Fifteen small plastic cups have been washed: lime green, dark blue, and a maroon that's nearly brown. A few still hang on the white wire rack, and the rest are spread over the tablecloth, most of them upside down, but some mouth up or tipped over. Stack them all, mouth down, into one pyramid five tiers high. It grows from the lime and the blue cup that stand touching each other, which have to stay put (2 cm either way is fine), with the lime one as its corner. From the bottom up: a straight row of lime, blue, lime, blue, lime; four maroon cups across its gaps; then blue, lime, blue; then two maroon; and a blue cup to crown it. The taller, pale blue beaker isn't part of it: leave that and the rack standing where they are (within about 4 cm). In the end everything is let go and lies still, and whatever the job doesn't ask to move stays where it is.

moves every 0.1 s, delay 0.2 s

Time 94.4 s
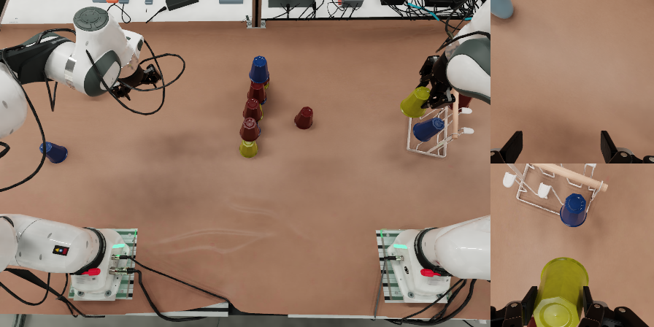C571 R621688364502600500512500401055e647596249 L411709381494599514588499547088e381595268

R407510532497480501490 L412516460498487493500
R406510532497480502490 L414516461499487493500
R405511532498481502490 L415516462499487493500
R405511531498481502490 L416517463499487494500
R404511531498481502490 L416518463499487495500
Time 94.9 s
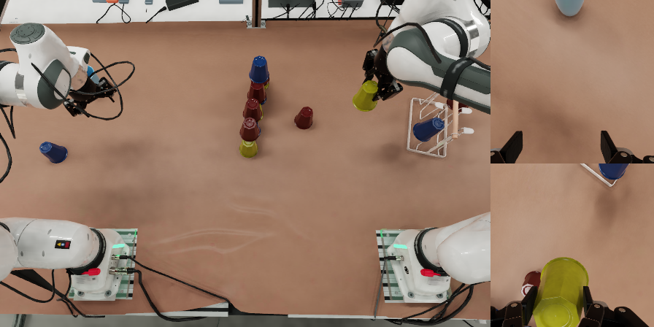C571 R586689370500600498537498407055e638594266 L376715371495600506579500561088e377594260

R403512531497481502490 L417521464499488496500
R403512531497481502490 L417524465499489497500
R403514531497481503490 L418530467499490497500
R402516531497481503490 L418537470499491498500
R402522531497483502490 L428544475499494499500
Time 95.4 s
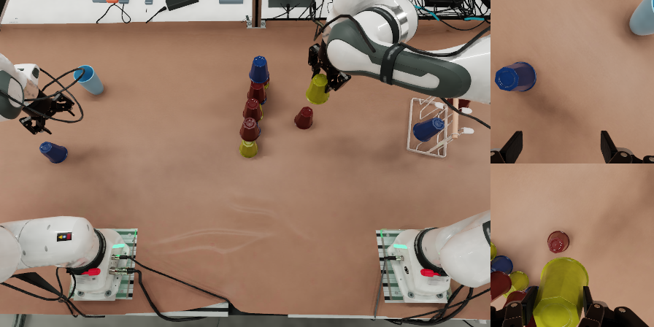C571 R551690377497600496561499420055e624599285 L343721359499600501568500573088e373595260

R402526531498485502490 L437547480499496500500
R412535530499489501490 L458542488
R423542530500493500490 L475536494
R449542527500496499490 L490523498
R470538524 L497512500503499498500
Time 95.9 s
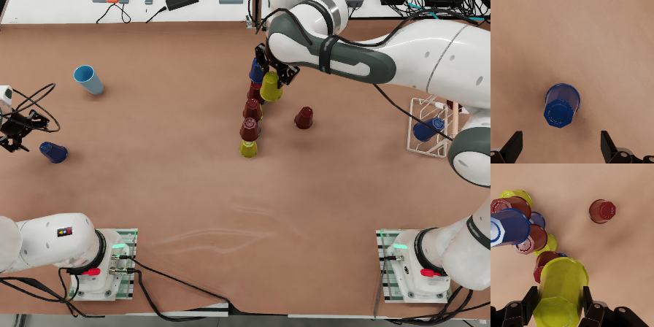C571 R516695383493600492576500435055e606613303 L319735351499600498564503577088e368596271

R488526520 L500504500504498498500
R498515517502501498490 L501500500504498497500
R502507513503501497490 L501499499504498497500
R504505511503501497490 L502500498504498497500
R504506511503501497490 L501500497504498498500
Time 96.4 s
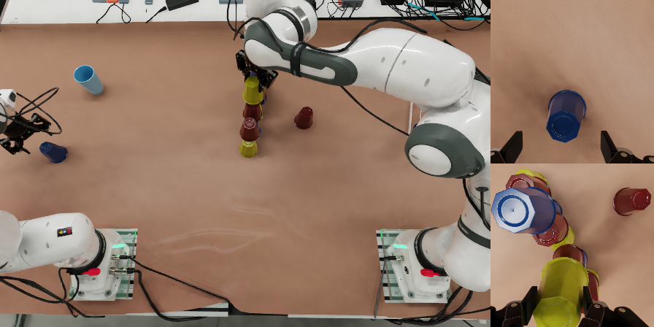C571 R505705386493599490578500438055e597625311 L317739351498600496564504577088e366597277

R504508510502501497490 L501500497503499499500
R503509508 L503500496
R501508506 L504500496
R499505504 L504499498
R499502502 L504497499
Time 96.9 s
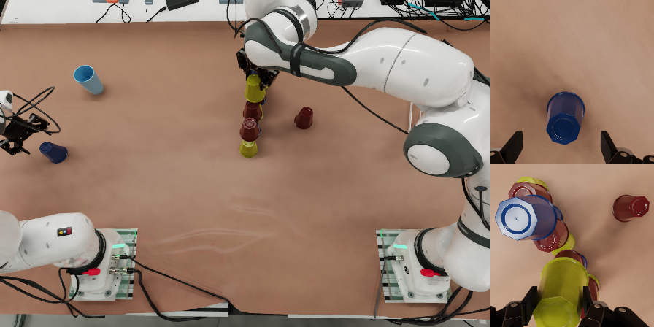C571 R506705388495600493579499438055e597626311 L316740351500600499563501578088e366597277

L503496500
R500498500 L502497500
R501498499 L501498500
hold
hold
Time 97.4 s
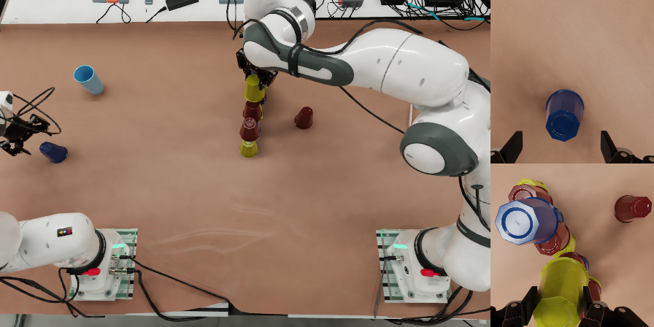C571 R505707389495600493578499437055e596627312 L317739350500600500563500578088e366596276

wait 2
R501504502501500501490 L499509500
R502508506502500501490 L499516500
R502516510503500502490 L498530500
R502524514504500503490 L497543500
R502526511503499502490 L495543501
R503524508503499501490 L495540501
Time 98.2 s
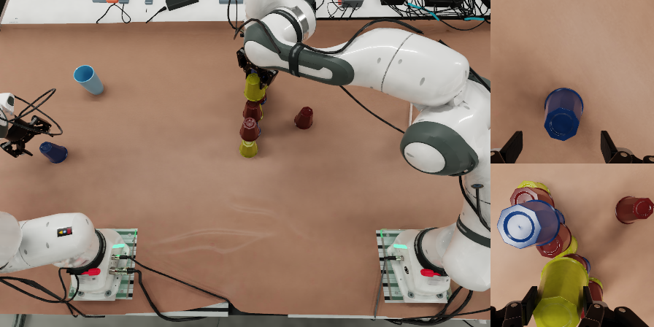C571 R505708391494600494577500436055e596627312 L318742350501600501563498577088e366597277

R503516504 L495527503
R502509503 L497517505
R502504502 L497509507
R502502502 L497505508
R502502501 L497505508
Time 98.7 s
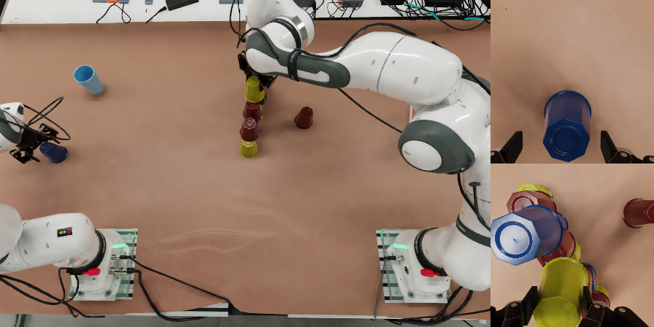C571 R506714393494600495577502436055e596628314 L318752348501600500563500578088e364599286

R502502501 L497505508
R503502501 L497505506
R504502500 L497506504
R505501499 L497505502
R505501498 L498503500
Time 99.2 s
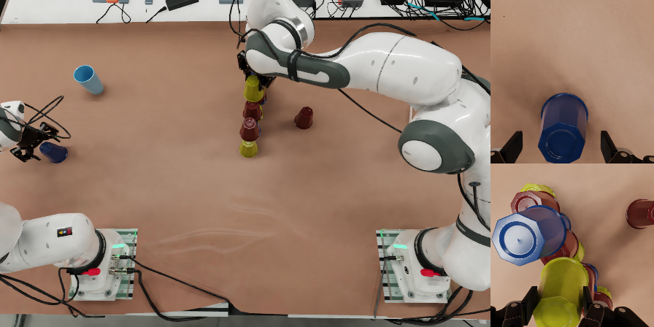C571 R505714394493600496577503436055e596628314 L318752350500600500563499577088e364599286

R504501498
R503501498
R501501497 L500498499
R500501497 L500498499
R499501497 L500498499
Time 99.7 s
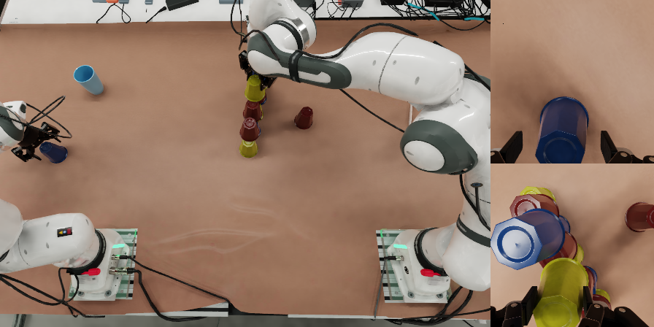C571 R506714394493600497577504437055e597627313 L317753350500600499563501577088e364600289

R499501498 L501498499
R499501498 L501498500
R499501498 L501498500
R499501498 L501498500
R499501498 L501498500
R499501498 L501498500
R499501498 L501498500
R499501499 L501498499
L501498499
L501498499
L502499498
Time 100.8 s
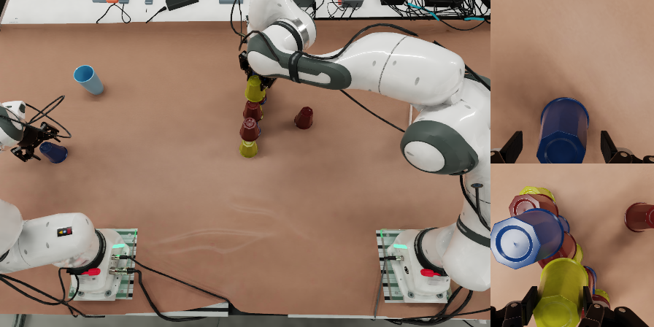C571 R506714394493600497578504437055e597627313 L316753350500600500563500577088e364600289

L502500498
L502501497
L502501497
R499501499499500500533 L502500498499500500460
R499501499499500500533 L501500498499500500460
R499500499499500500533 L501499499500500500460
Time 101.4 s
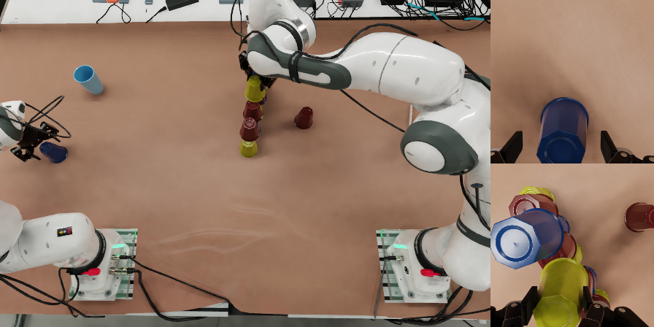C571 R506714394493600497578504437055e597627313 L317753350500600500563500578088e364600289

R497498501500500501524 L501499499500500500460
R495488505501500502512 L501499499500500500460
R496480506 L500500499499500500460
R501461507 L500493500499500500460
R506443506 L499485500499500500460
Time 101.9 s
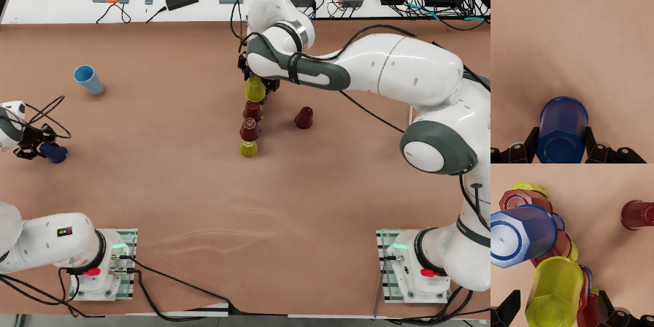C571 R507716392495600495578501437087e597627313 L317753350500600500563500578056e364600288

R535444504501502502500 L507467501
R562452504500503502500 L513452502
R588469503500506502500 L538447505500501501490
R604483498499509501500 L562449507501502501490
R608492494499512502500 L583457508501505501490
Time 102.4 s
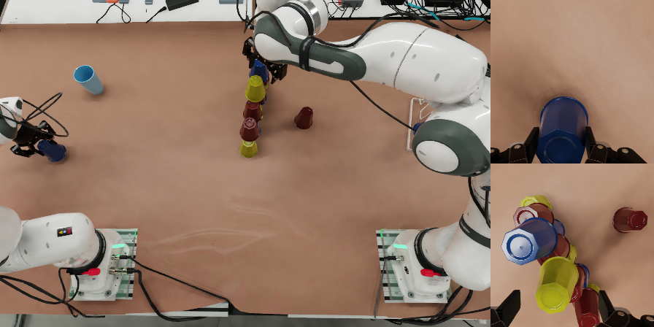C571 R514702394493600496576503435087e602621310 L320745350501600499564500577056e366598281

R606496490500513502500 L593465507500508502490
R603498488500514502500 L594471506500510502490
R600498488501515502500 L591474506500511502490
R598498488501515502500 L589476507500512502490
R597498490501515503500 L589476508500512502490
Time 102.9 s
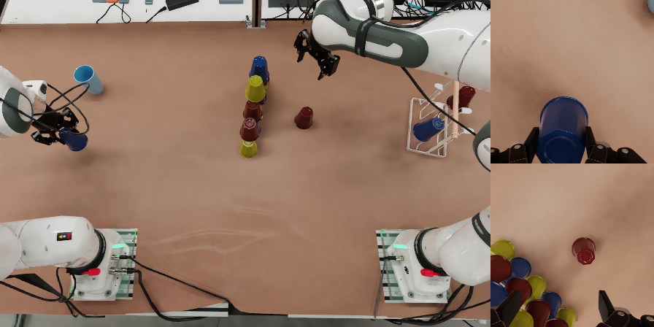C571 R552700396492599493565500424087e619606300 L351730354502600500571499570056e373595261

R596498491501515503500 L592477510500511501490
R595498492501515503500 L595477511500511499490
R594498493501515503495 L596475513500511499490
R593498494501515503495 L596474515499511499490
R592498495501515502495 L596474516499511499490
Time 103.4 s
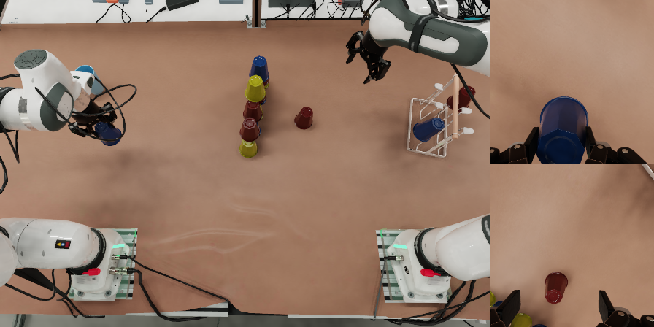C571 R590702394489599492547498412087e631599290 L385722356499600500583501556056e377595254

R591498496501515502500 L598475517498511499490
R590497497501515502500 L599478518498511499490
R590497497500515502500 L602481520497511499490
R590497497500514502500 L604484520496511499490
R590497496499514502500 L605486521495511498490
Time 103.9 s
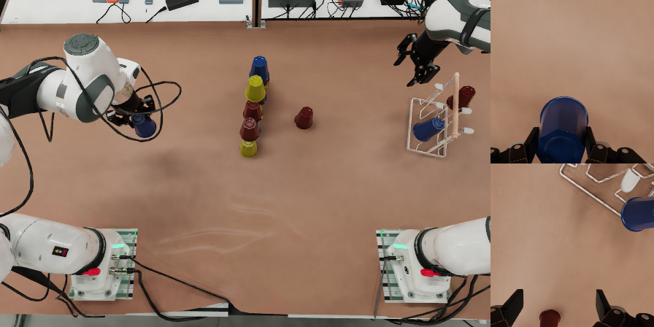C571 R626704393486599492528496404082e639597285 L418711358498600503591500541056e380595255

R590500497499514502500 L606487521495511498490
R590503500498514501500 L606487521495511499490
R590509504498512501500 L606488522496511500490
R591515508498511500500 L605490523497511501490
R581524511498507500500 L605495524497510501490
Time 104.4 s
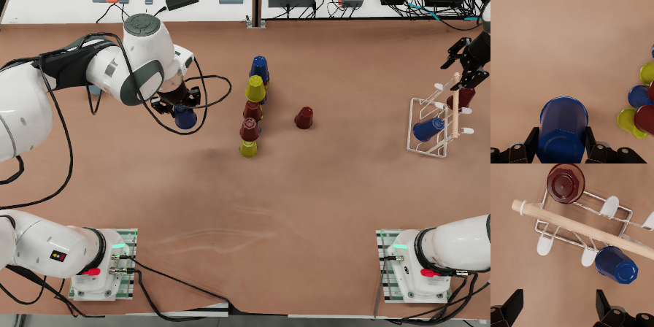C571 R661706390482598493508494400082e645598286 L454702361500600502597499524056e387596269

R572531513498505499500 L606500525497508501490
R549531513 L597512525497505501490
R531527514 L589523524497503501490
R516516515 L565531522498501502490
R509506514 L543535519
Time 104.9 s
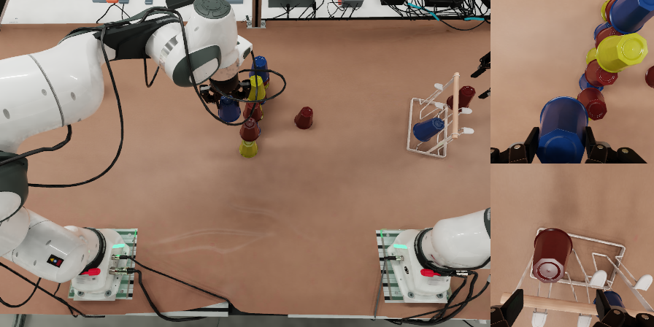C571 R687715389480598492498491400082e649602296 L488697364501600502599499510056e398601287

R507498513502499499500 L524528515498498502490
R506495512503499499500 L513519513499498501490
R506495511503498499500 L508511511
R506495510502498499500 L507508510
R506497508 L506508509
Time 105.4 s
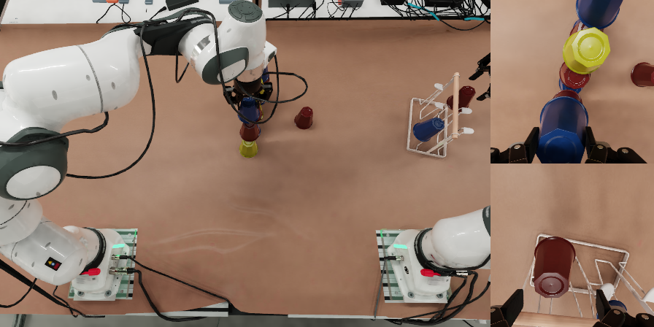C571 R689719390480598491498490401082e650604300 L501704367501600499600499508056e406609298

R505499506 L506509509
R503501503 L506510508
R502502501 L506509506
R500502501 L505507503
L503503501
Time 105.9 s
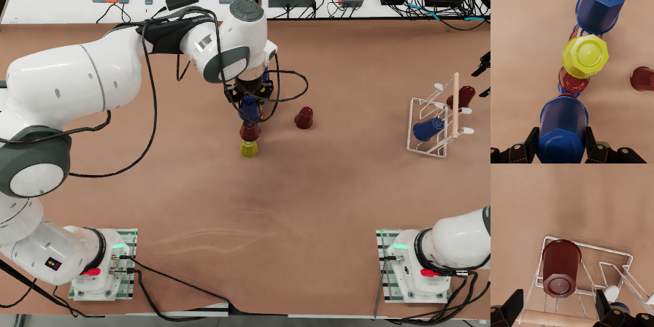C571 R690718392481598493499492400082e650604300 L501705369501600500600499510056e407610299

hold
L498496499
R499498499 L497496499
R500499498 L497497499
R499499498 L496498499
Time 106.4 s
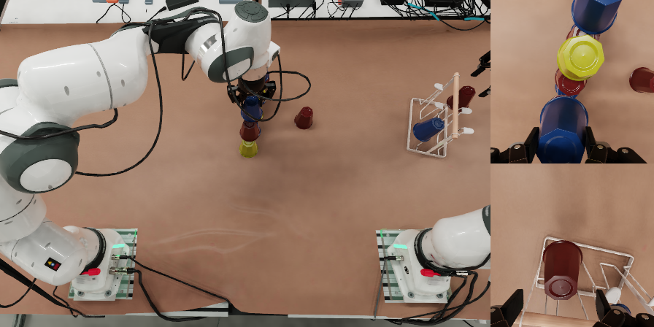C571 R690718393481598492499492400082e650604301 L503707370500600499599500510056e409612301

R499499498 L496498499
R499499498 L496498499
R499499498 L497499498
R499499498 L497499498
R499499499 L498500498
L498501498
L498502498
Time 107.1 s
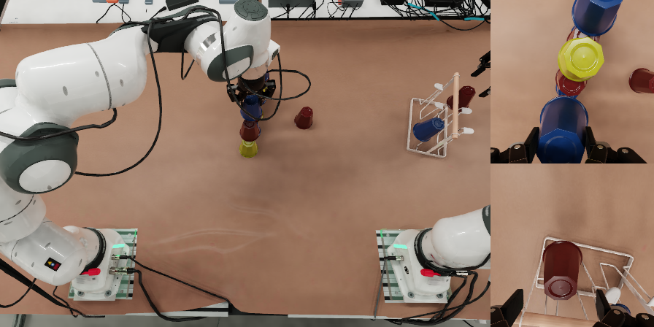C571 R690718392481598492499492400082e650604301 L503706370500600500599500510056e408611300

L499502498
hold
hold
hold
L502500501
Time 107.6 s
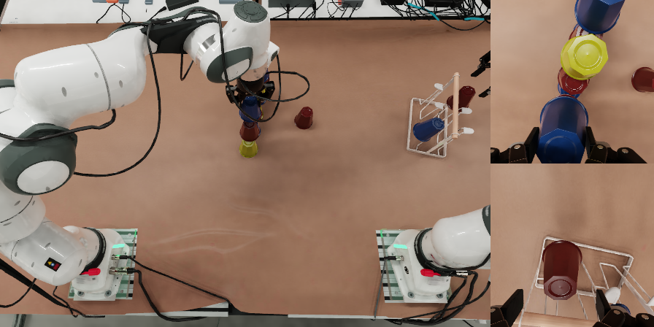C571 R690718392481598492499492400082e650604301 L502706369499600499599501510056e408611300

L502500501
R499507499 L502505505
R498515499501500500500 L503509509
R498529498502500501500 L504517513
R498544498 L506525516
R500545498 L507528515
R501541498501500499500 L508527512
R502528500 L508519509
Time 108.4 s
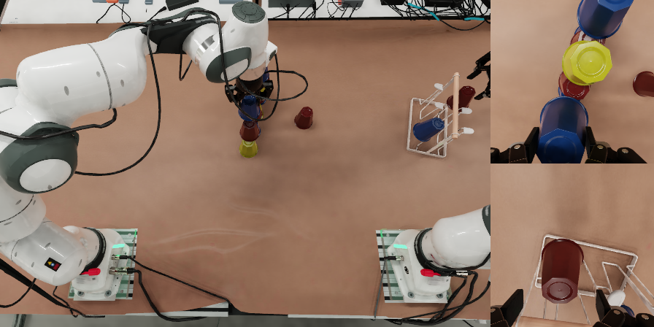C571 R689723392479598494499493400082e650605302 L501709372500600500599500511056e408611301

R502517501 L508511507
R503510501 L507506506
R503507501 L507503506
R503507501 L507503506
R502507500 L506503505
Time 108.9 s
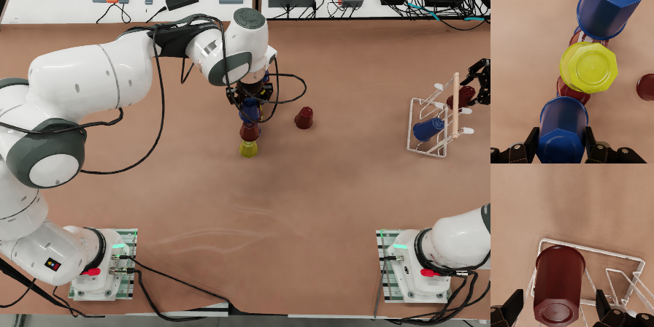C571 R689730392479598493498493400082e650607305 L501714373500600500599500511056e410614303

R501506500 L504503504
R500505500 L502502502
R500503500
hold
L498501498
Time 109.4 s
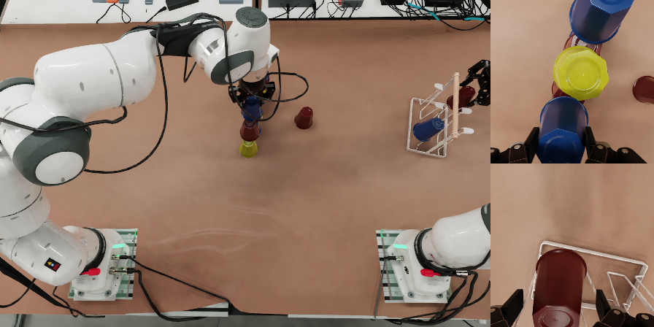C571 R689732392480598494499494400082e650607305 L503715375500600500599500510056e411615304

L498501498
L498501498
L498501498
L498501498
L498500498
L498500498
L498500498
R500498500501500500460 L498500498500499501533
R500498500501500500460 L498500498500499501533
R500498500500500500460 L498500498500499501533
R500498499500500500460 L499500499500499500525
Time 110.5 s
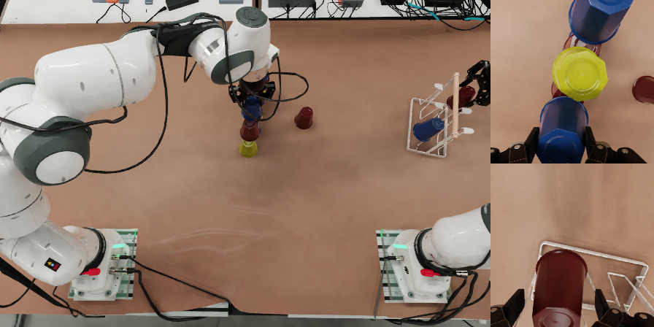C571 R689732392480598495499494400072e650607305 L503715375500600500599500510060e411615305

R499498499500500500460 L501492500500499500513
R499498499500500500460 L501485500
R499495499500500500460 L499465500
R499491499 L497446501
R499484499 L471440500
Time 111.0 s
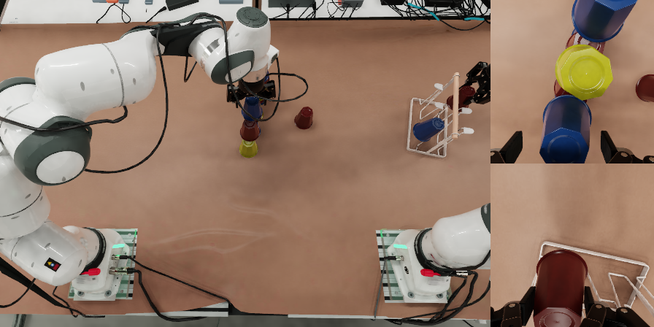C571 R690732392480598495499494400058e650607305 L502714374499600499599501510088e410615304

R498477500 L447440500
R498465499 L423451498
R498457499 L408462494499500497500
R498442498 L401471490499500497500
R499432497 L400475487
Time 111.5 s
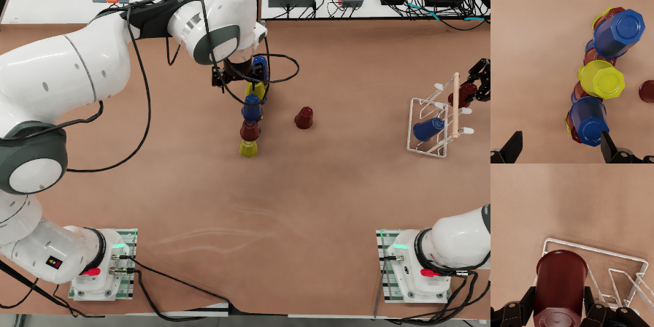C571 R689728393479598496499496400058e650605303 L489697377497600501599503510088e403608298

R490421497497501498490 L403478487500499497500
R481415497497501497490 L406479488500499496500
R458427498497501497490 L407481489500499496500
R440440499497502497490 L408483489500499496500
R424460499497502497490 L409487489500499496500
